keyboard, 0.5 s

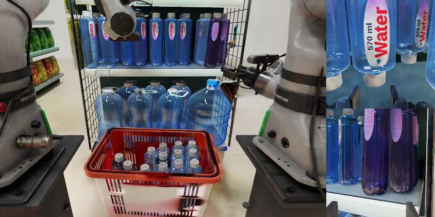R 287 176 873, -42 -11 90, 91 0 42, 89. L -170 -45 989, -14 -14 98, -99 -1 -15, 45. Camera 735, 0 39 92, 100 -1 0

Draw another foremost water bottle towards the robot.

R> x1 L> a1 f8 w4 x1
